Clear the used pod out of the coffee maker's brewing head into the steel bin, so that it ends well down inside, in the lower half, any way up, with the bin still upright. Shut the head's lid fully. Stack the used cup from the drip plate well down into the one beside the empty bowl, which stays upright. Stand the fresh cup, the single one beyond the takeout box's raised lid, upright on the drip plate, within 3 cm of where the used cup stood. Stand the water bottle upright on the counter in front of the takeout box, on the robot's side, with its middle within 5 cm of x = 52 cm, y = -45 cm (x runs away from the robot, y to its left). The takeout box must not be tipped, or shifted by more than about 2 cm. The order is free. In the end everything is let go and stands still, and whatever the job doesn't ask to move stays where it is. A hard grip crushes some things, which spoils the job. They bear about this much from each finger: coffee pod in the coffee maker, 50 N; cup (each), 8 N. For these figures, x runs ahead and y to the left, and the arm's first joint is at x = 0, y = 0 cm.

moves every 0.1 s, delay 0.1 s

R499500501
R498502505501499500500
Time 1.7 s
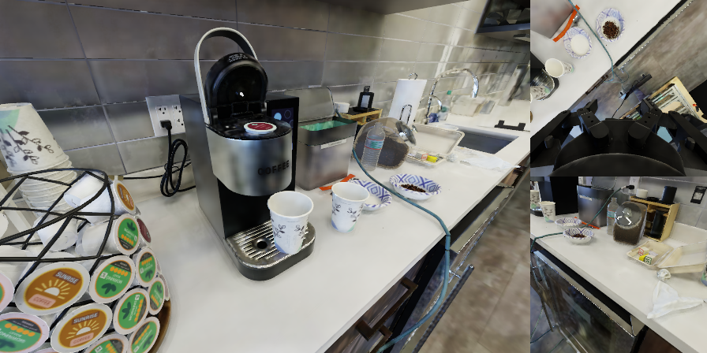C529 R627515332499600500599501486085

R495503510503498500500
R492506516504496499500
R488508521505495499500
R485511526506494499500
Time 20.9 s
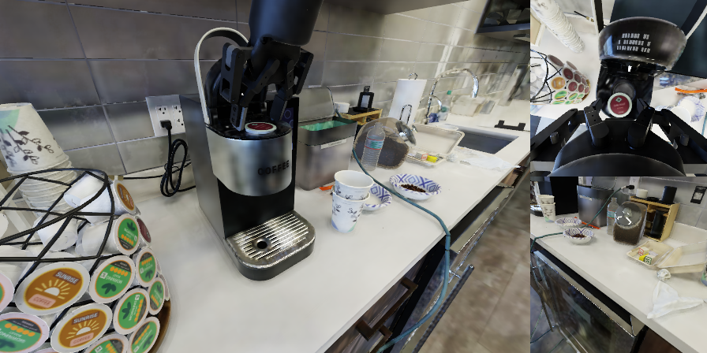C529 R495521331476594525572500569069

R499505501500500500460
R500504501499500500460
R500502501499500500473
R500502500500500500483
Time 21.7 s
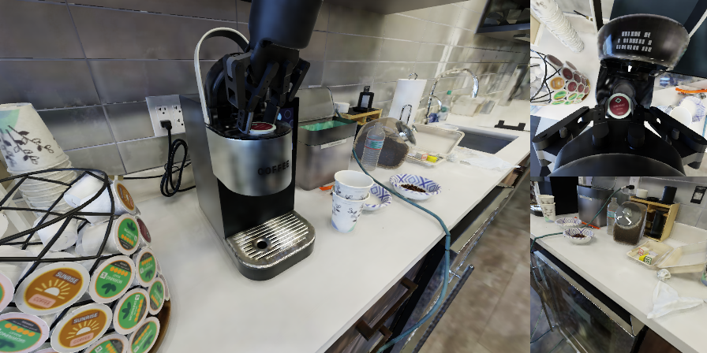C529 R495521332476594525572500569043

R500502500
R500502500
R502481500
R503459499
R516449501502500502490
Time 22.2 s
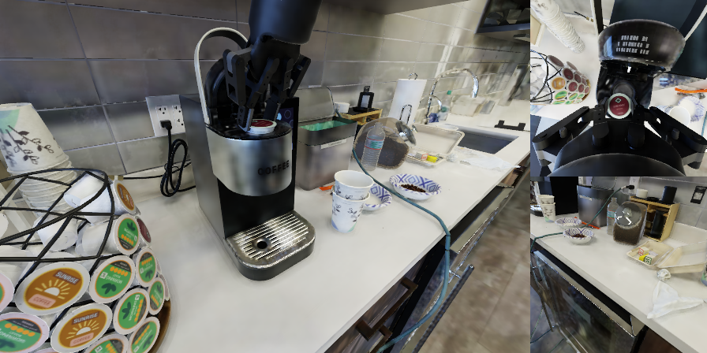C529 R495515331476594525572500569043

R529455505504500504490
R542461508506501505490
R545461510506502506490
R547463510506502506490
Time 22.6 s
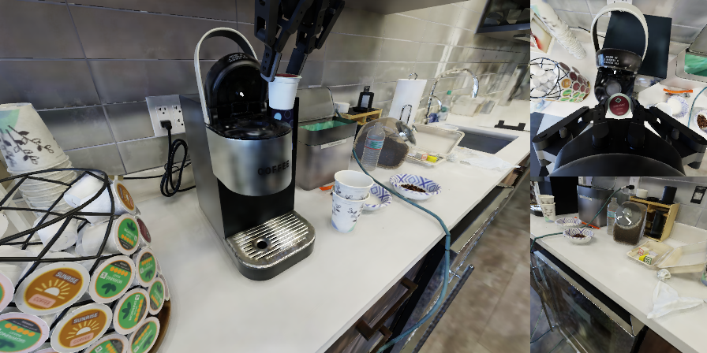C529 R508500333472591530573500569043

R548462511507501506490
R548463510507501506490
R548463510507501506490
R530476506504501504490
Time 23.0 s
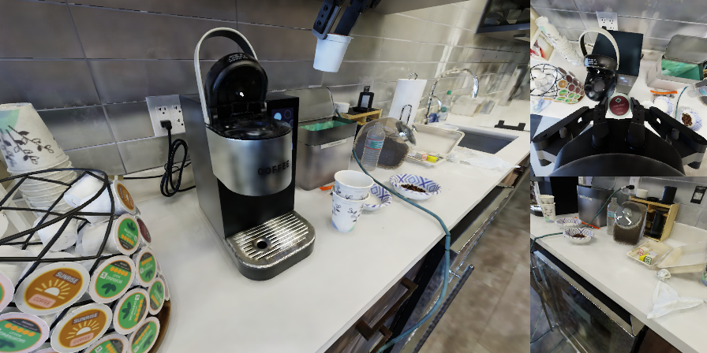C529 R525488337466586538574500568043

R513488502
R501498500
R501498500
R501498500
R500498500
R500498500
hold
R498507520500501500490
R495530574500504501490
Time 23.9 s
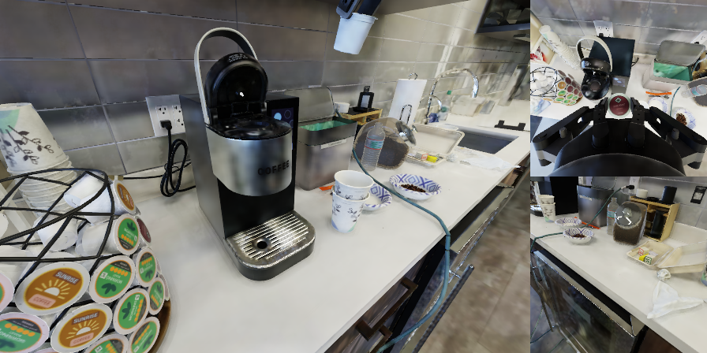C529 R528485339465585539574500567043

R502562645501508501490
R504550616501506501490
R524564636501507501490
R546577653501508501490
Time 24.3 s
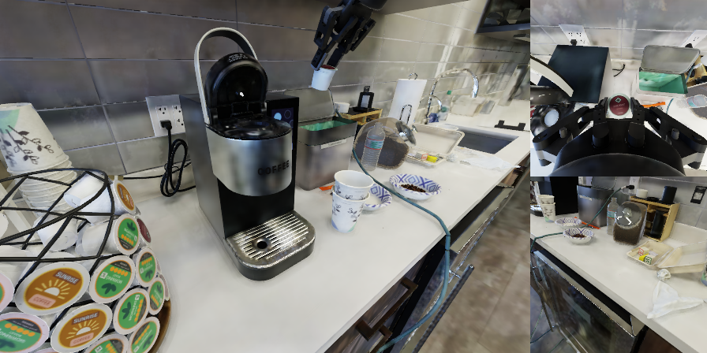C529 R529503380466584543579500561043

R543568634501507500490
R548558604501506500490
R538541570501504501490
R533534557501504501490
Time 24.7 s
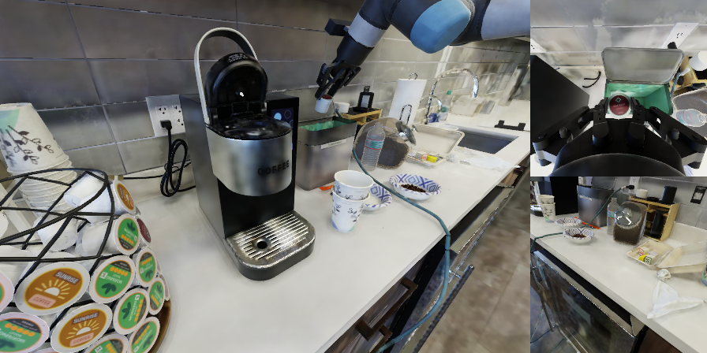C529 R548528428470583547584500554043

R508509514
R500502501
R500502501
R500502501
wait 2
R500507500498500499490
R500513501497500498490
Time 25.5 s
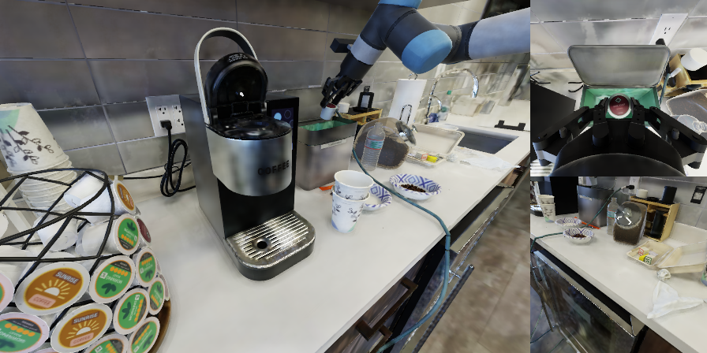C529 R550531431470583547585500553043

R500517501496500497490
R500517501496500497490
R500517500496499497490
R500517500496499497490
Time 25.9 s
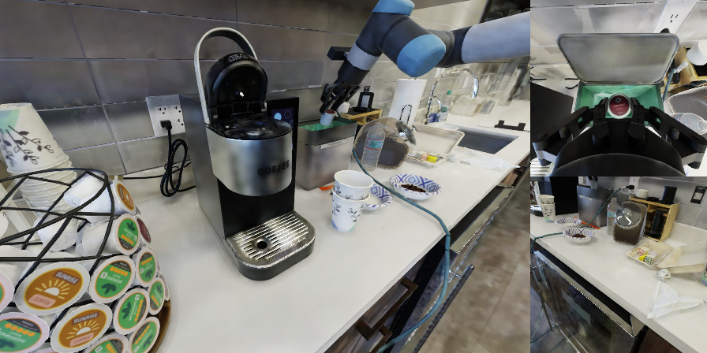C529 R550537432473586543585500553043

R500517500496500497490
R500515500496500498490
R499515501496500498490
R499515502496500498490
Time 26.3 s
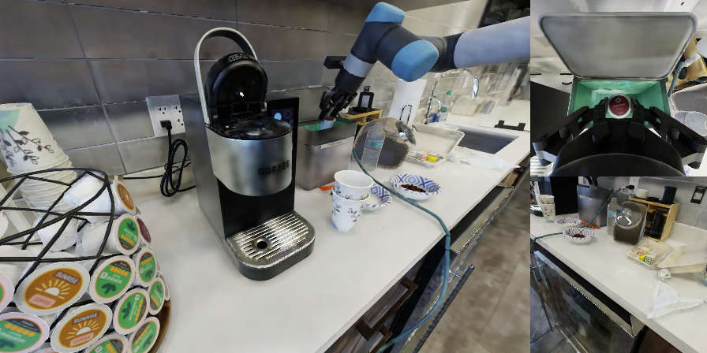C529 R550542432476589538585500553043

R498517503496500498490
R498517502497500498490
R498517502497500498490
R499517502497500497490
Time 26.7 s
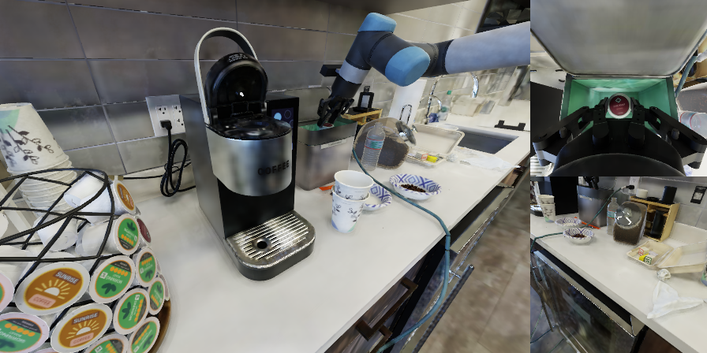C529 R550548433478591535585500553043

R498517502496500497490
R498515502497500498490
R498515502497500499490
R498515502498500499490
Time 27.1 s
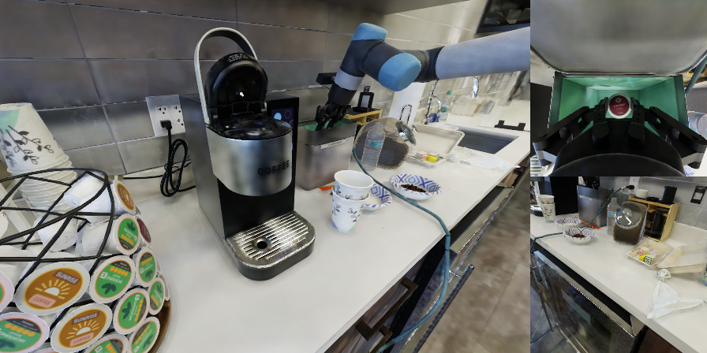C529 R549554434480593531585500553043

R497517502498500498490
R497517503498500498490
R497517503
R498517503497500499490
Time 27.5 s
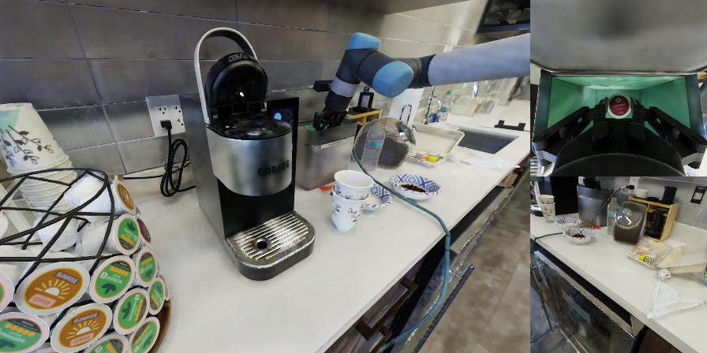C529 R548559435482594529585500553043

R498516502
R498515502497500499490
R498515502
R497516503
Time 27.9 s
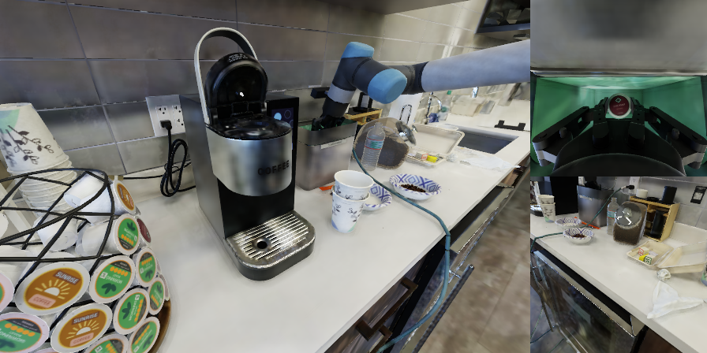C529 R548565436483595526585500553043

R497517503499500499490
R497518503
R497518502
R497517502
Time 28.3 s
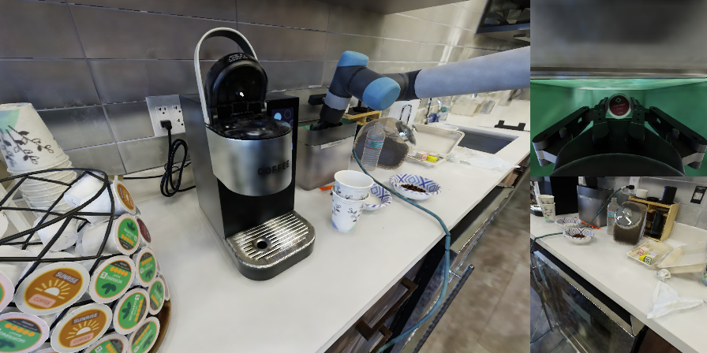C529 R547570437484595526585500553043

R497517502499500499490
R498516502
R498511501499500499522
R499505499499500500522
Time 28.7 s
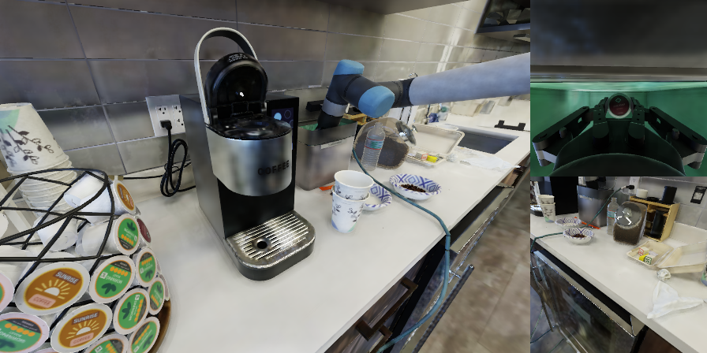C529 R546575438484595525585500553043

R499502499499500500522
R500502499499500500513
hold
hold
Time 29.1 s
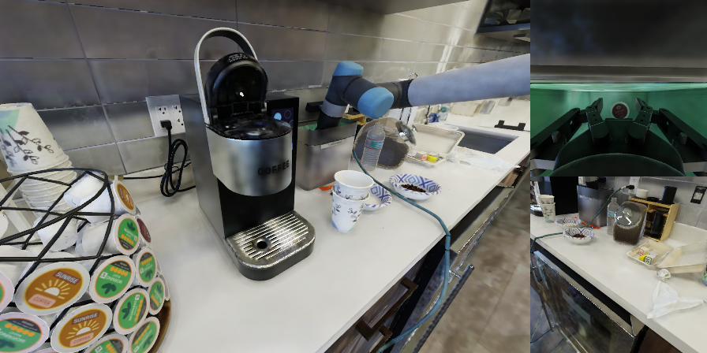C529 R546575438484596525584500553065

hold
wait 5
R503479495501500500500
R506459491502500501500
R508442487505500502500
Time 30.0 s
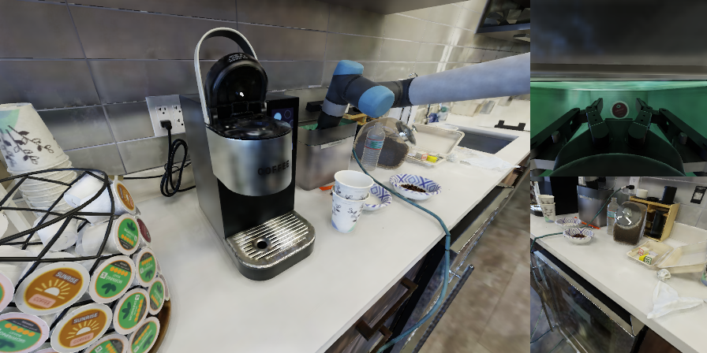C529 R547570437484596525585500553065

R508441487506500504500
R510440487508500505500
R511440487509500506500
R517441488513502507494
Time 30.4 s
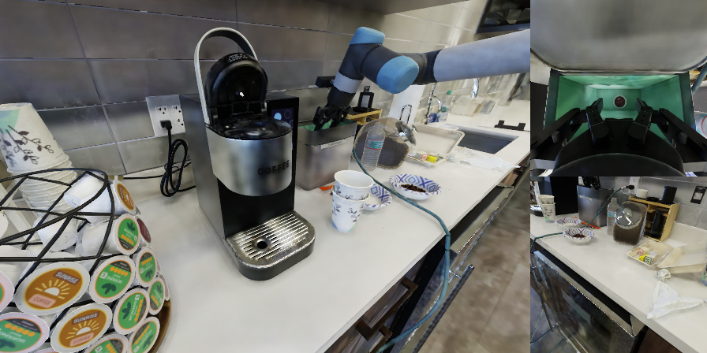C529 R550550432479592533585500553065

R521441490515504508494
R527442492516505509487
R529443493516506509493
R520463496510504506494
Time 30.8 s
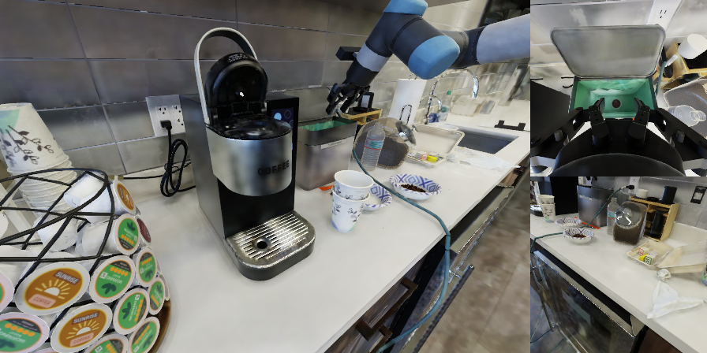C529 R559531429472582550587500549051

R509482498505502503500
R501495500
R501496500
R501495500
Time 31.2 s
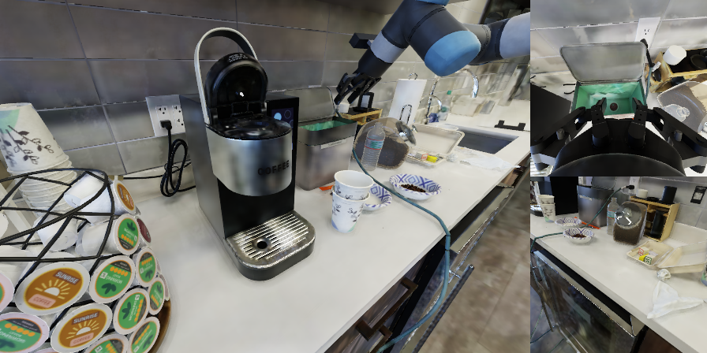C529 R561527428471579554588500547051

R501495500
R501496500
R500497500
hold
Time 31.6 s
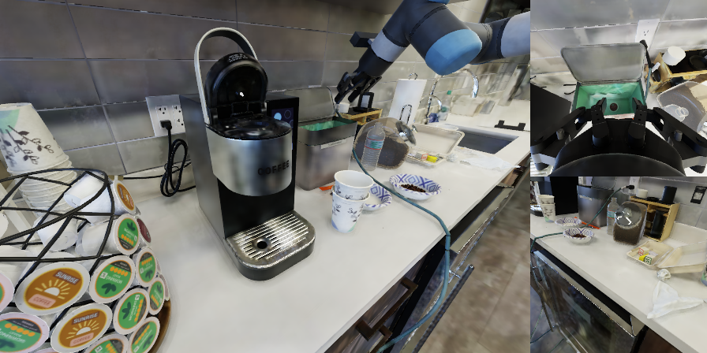C529 R561526428471579554588500547051

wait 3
R502501501
R509505506502501501500
R519512511504502503500
R529518516506504504500
R538523517508504505500
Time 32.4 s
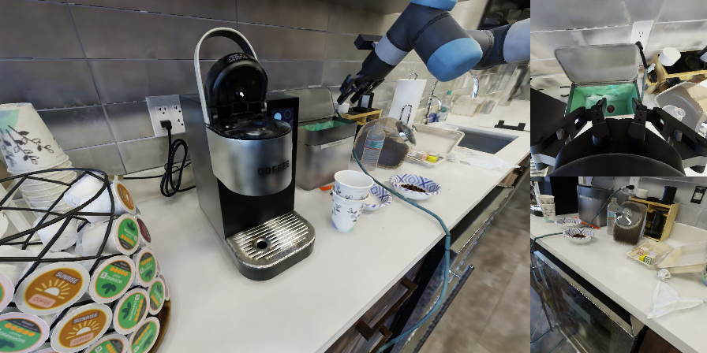C529 R567529432470575559589501545051

R546525516509505505500
R552526512510505505500
R555526508511506505500
R556525502512506505500
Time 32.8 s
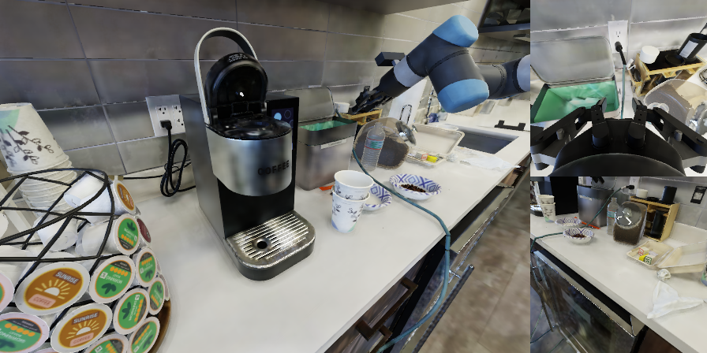C529 R585538437470565570592501539051

R555522497511506505500
R552519491510505504500
R546515488509504503500
R538512487508504502500
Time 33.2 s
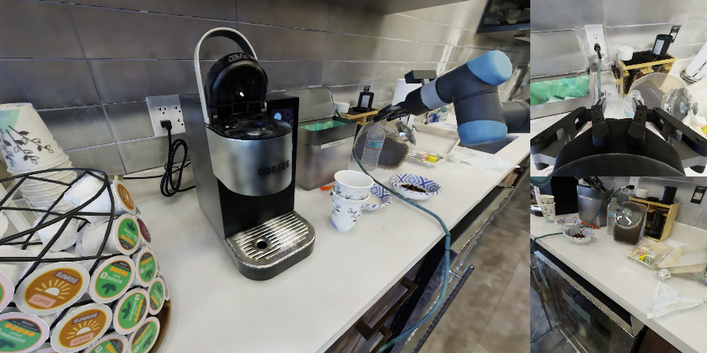C529 R604545435472552580595501532051

R529509488506503501500
R518507491504502500500
R508504495
R501502499
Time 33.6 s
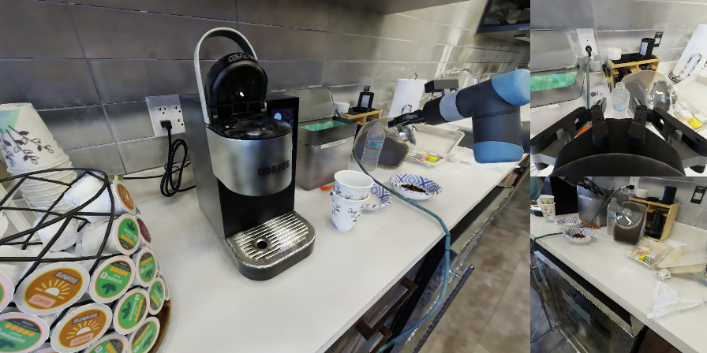C529 R612546432474547585596499530051

R500503500
R500503499
R500503499
R500503499
R500502500
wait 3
R499503505
R497505511
R496506515
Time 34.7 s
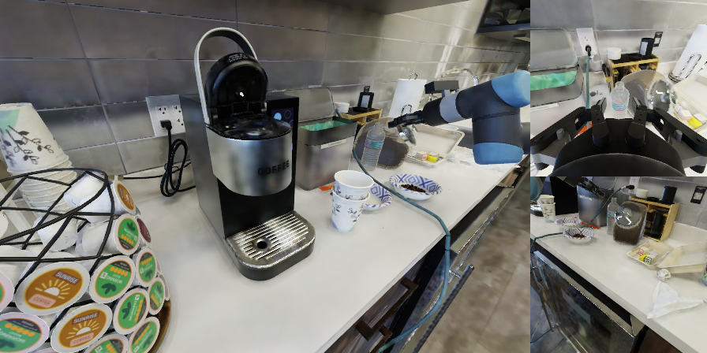C529 R612547433474547584596499530051

R495506515
R496506515
R495505516
R495505516
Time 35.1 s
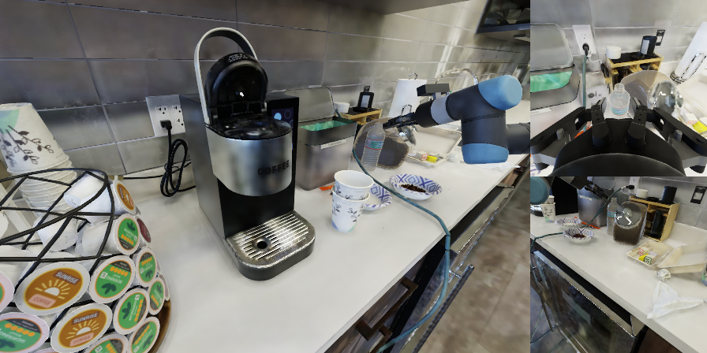C529 R610550439474547584595500530051

R496503511
R496503511
R496502513
R495503516
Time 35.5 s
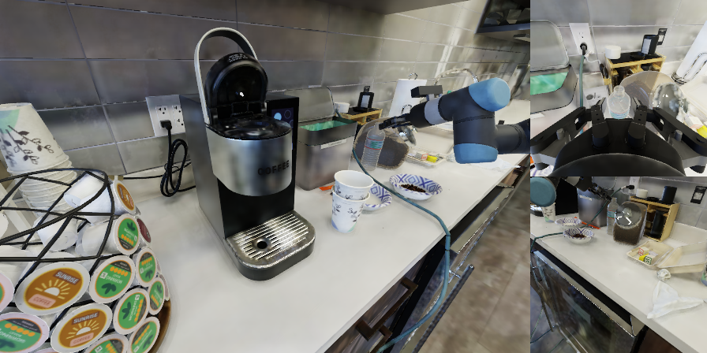C529 R609551443474547584595500530051

R495503516
R494503516
R494503516
R495503516
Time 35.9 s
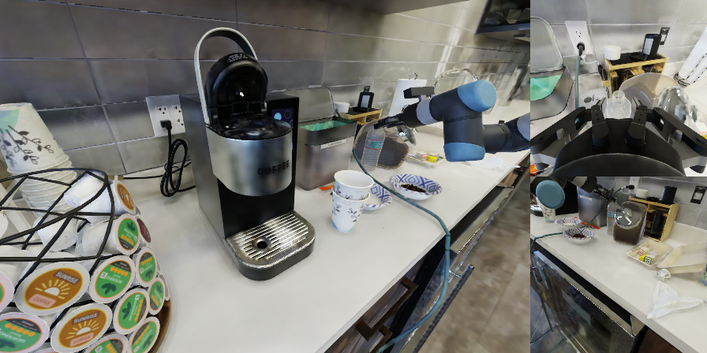C529 R607553449474547584595500530051

R496502512
R497500507
R498499503
R499499502500501501460
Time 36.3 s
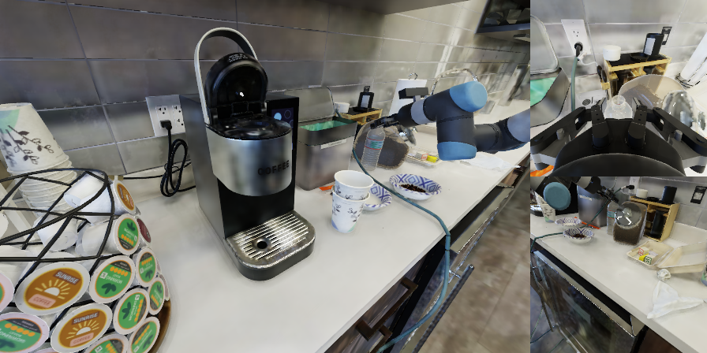C529 R607553452474547584595500530051

R499500502500501501460
R499499501500500500460
R499499501500500500474
R499500500500500500484
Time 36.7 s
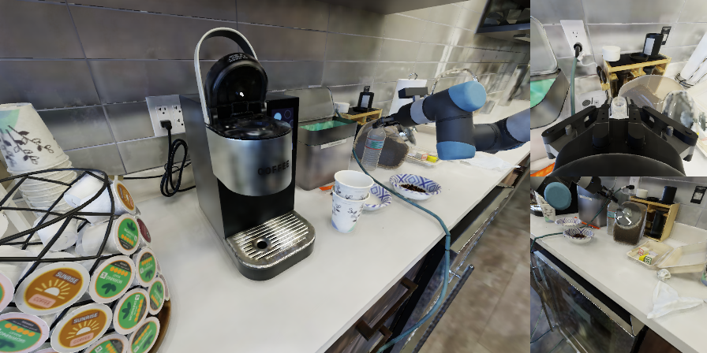C529 R606553452474547584596500529024

R499500500500500500485
R499500500500500500485
hold
hold
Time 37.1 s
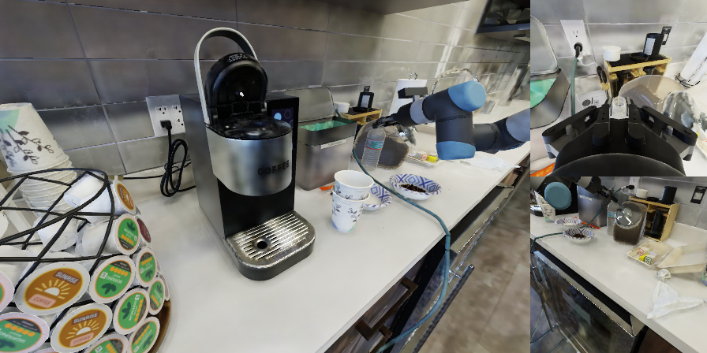C529 R606553452474547584596500529024

hold
hold
R500493500
R500486500
R503468489
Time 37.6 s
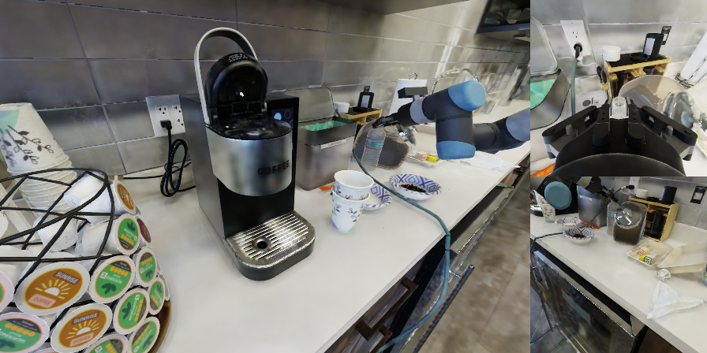C529 R606551452474548584596500529024

R506455478
R516451466
R524458462
R530463459
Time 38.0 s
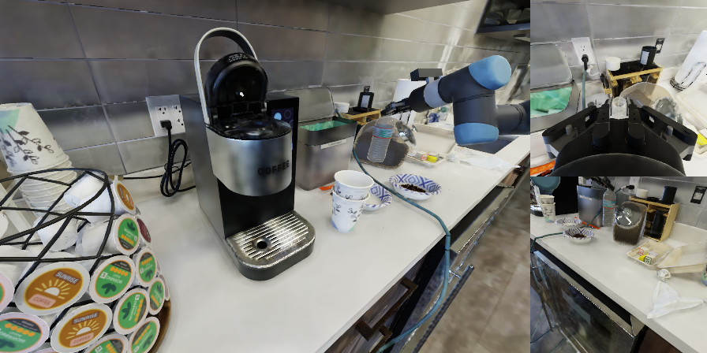C529 R611537442474548584596500529024

R530463459
R530463459
R530464459
R519477473
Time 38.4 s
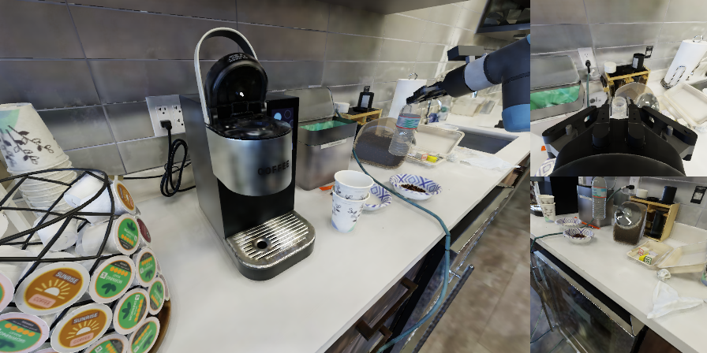C529 R621524427474547584596500529024

R508490488
hold
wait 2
R516505505500502500490
R554520518500509500490
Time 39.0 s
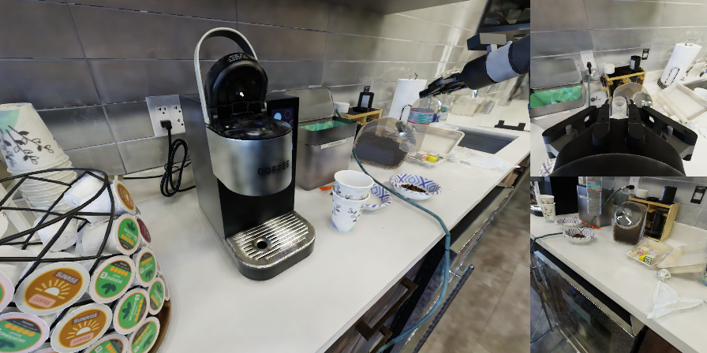C529 R624521425475547584596500529024

R604539529500517500490
R642553528500524500490
R600537515500516500490
R598536506500516500490
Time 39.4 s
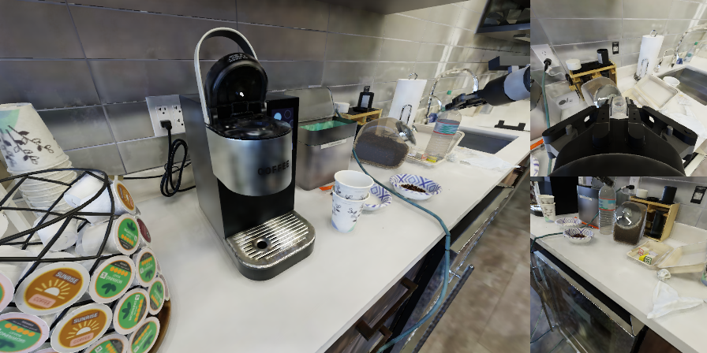C529 R666536434496547588600500505024

R594534499500515500490
R596535496500516500490
R543517496500507500490
R510506499
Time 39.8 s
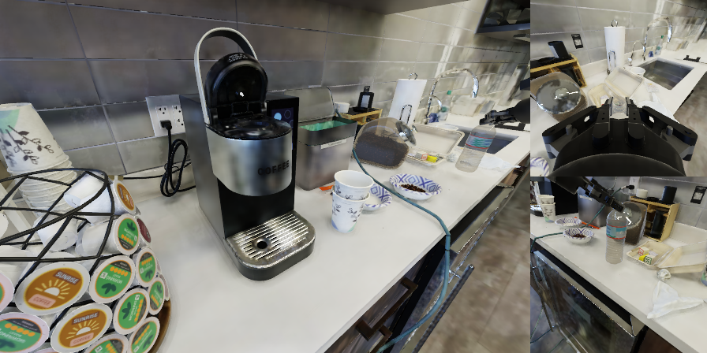C529 R693546433509547588599500489024

hold
hold
hold
R500507500
R500513500
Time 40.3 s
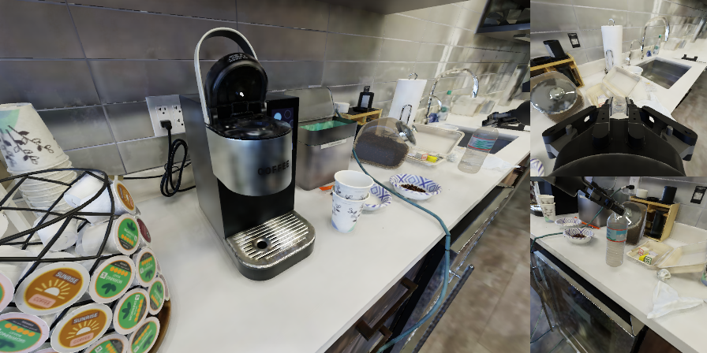C529 R693546433509547588599500489024

R500517500
R500517500
R500512500
R500508500
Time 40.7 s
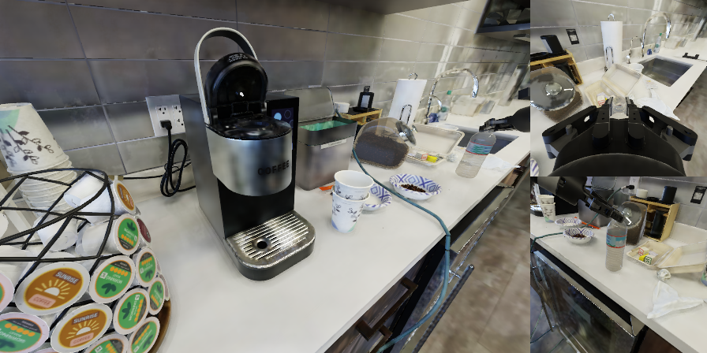C529 R693552433509547588599500490024

R500504500
R500503500500500500527
R500501500500500500527
R500500500500500500527
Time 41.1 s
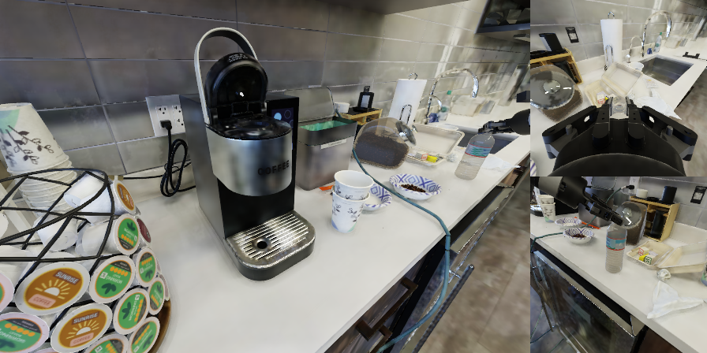C529 R693553433509547588599500490034

R500500499500500500516
R500500500500500500505
R500500500
hold
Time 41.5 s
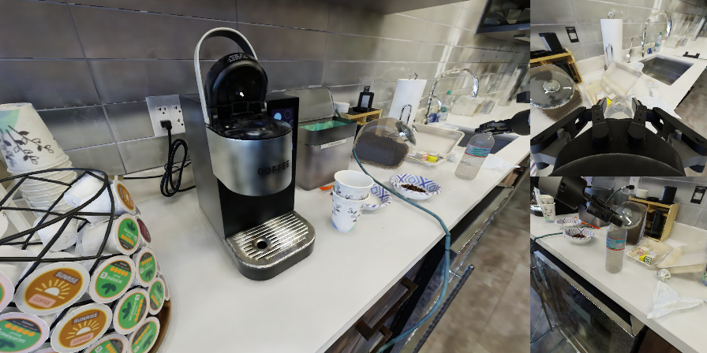C529 R693553433509547588599500490050

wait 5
R499482492
R498465484
R503452495498502500500
R509453512496504501500
R516456528494506501500
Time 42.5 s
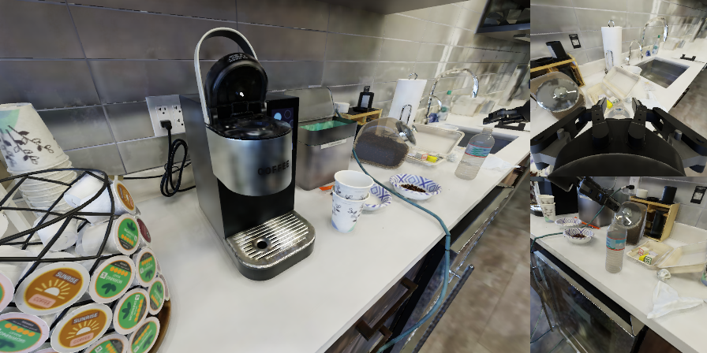C529 R694539432511549586599500487050

R518459531494507501500
R519461535494508501500
R519462535493508501500
R512477522495505501500
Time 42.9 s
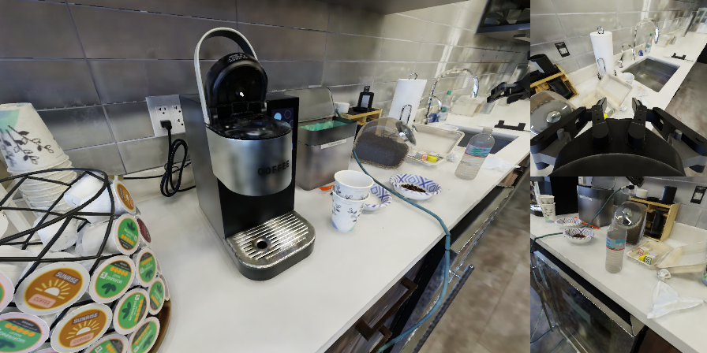C529 R701525444518556581598500478050

R505491509498502500500
hold
hold
hold
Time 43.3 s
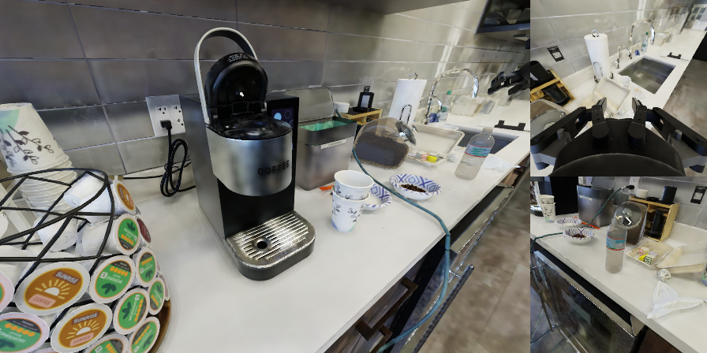C529 R702522446520557580597500476050

hold
R501502504
R504504515499501502500
R510507530498503503500
R515511545498504504500
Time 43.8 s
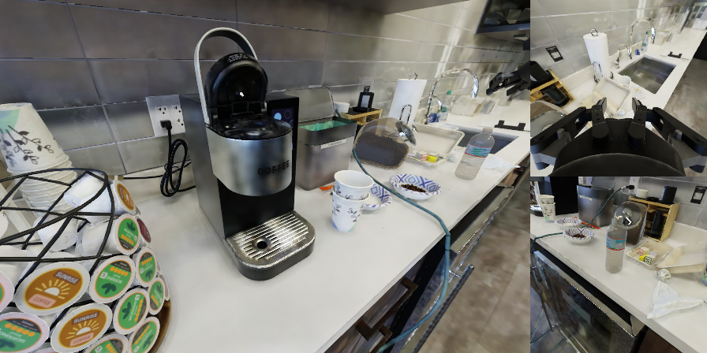C529 R704523451519559579597501475050

R518517556497505504500
R520523565497505505500
R520530569497506506500
R520536570497506506500
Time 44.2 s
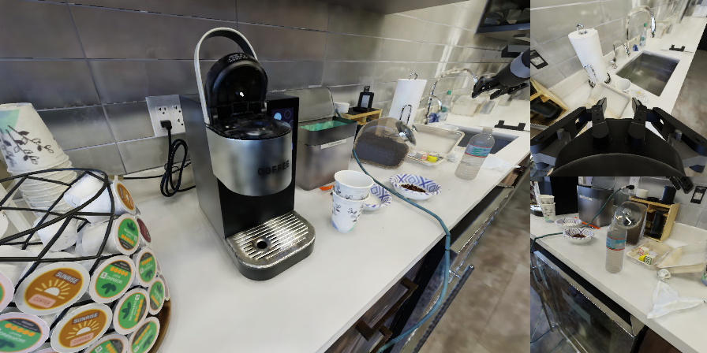C529 R711531474521563575595506469050

R518542568496507506500
R515546563496507506500
R512548555497506505500
R509546546497505504500
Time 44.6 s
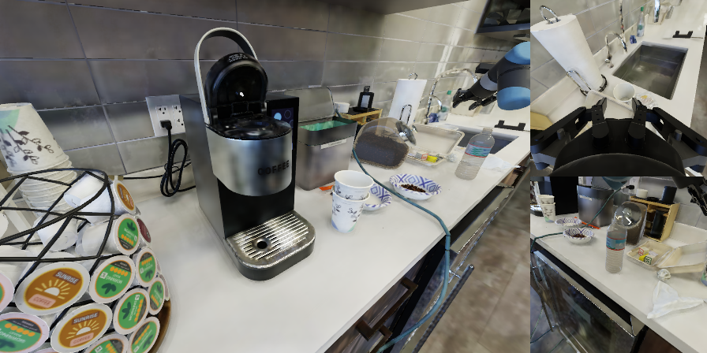C529 R717547497522567570591512460050

R507540537497505504500
R504532527498504503500
R502521516499502502500
R501510507
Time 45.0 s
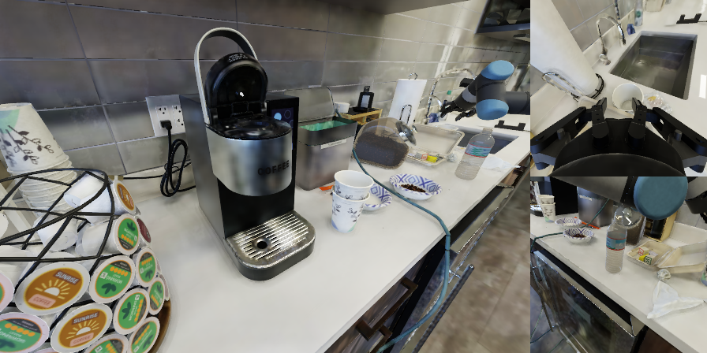C529 R719559508523570568589514456050

R500502502
hold
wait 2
R502505504500499500500
R503509508500497500500
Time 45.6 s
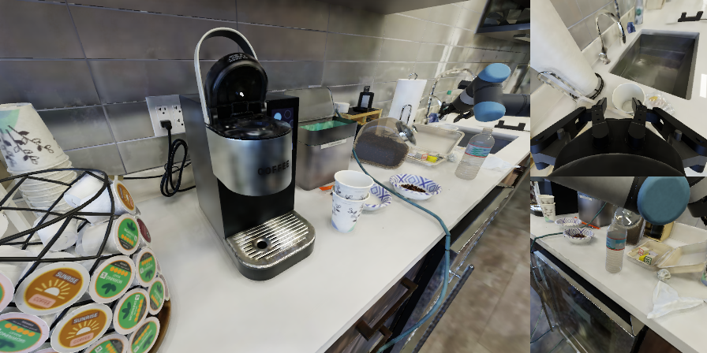C529 R719560509523570567589514456050

R504512511500496500500
R504512511500496500500
R505513510500496500500
R505513510500496500500
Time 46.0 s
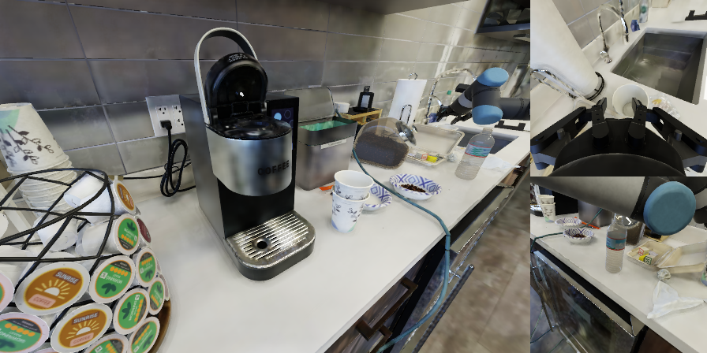C529 R720565513519570569591514460050

R505512509500496500500
R505511510
R504512510
R504512511
